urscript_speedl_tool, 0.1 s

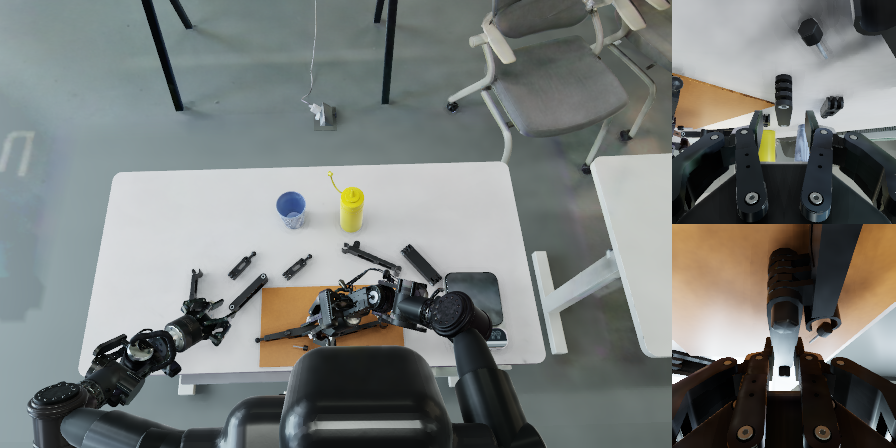R -84 1235 252, -67 74 -11, 16 0 -99, 20. L -293 1218 301, 52 64 56, -73 0 68, 43. Camera 1272, -1 91 41, 100 1 0

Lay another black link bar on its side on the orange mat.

speedl(in_tool([-0.035, 0.015, -0.054, 0.01, 0.05, 0.01]), a=5) # right
rq_move(235) # right
speedl(in_tool([0.000, 0.000, 0.000, 0.00, 0.00, 0.00]), a=5) # left
rq_move(126) # left
